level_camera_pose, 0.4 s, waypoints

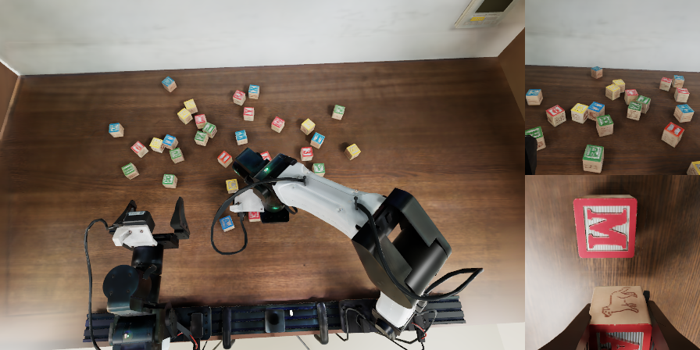R 24 748 193, 0 100 0, -6 0 100, 30. L -230 609 166, -4 11 99, 100 -7 5, 102. Camera 794, 0 93 36, 100 0 0
R506687298500600500494500600030 L442652291496511599600493505102

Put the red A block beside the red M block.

R506687297500600500494500600018
